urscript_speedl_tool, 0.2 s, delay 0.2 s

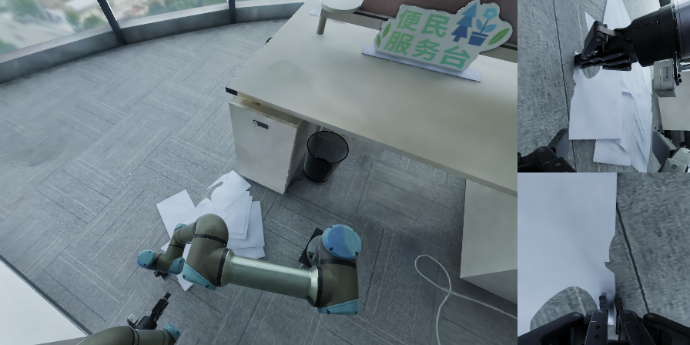R -503 1351 193, 1 100 0, -74 0 -68, 9. L -450 1252 48, 34 47 81, 36 -86 36, 86. Camera 1365, 0 85 52, 100 0 0

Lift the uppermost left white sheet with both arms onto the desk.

speedl(in_tool([-0.002, -0.012, -0.061, 0.00, 0.00, 0.00]), a=5) # right
rq_move(253) # right
speedl(in_tool([0.002, 0.000, 0.025, -0.01, -0.04, 0.03]), a=5) # left
rq_move(123) # left
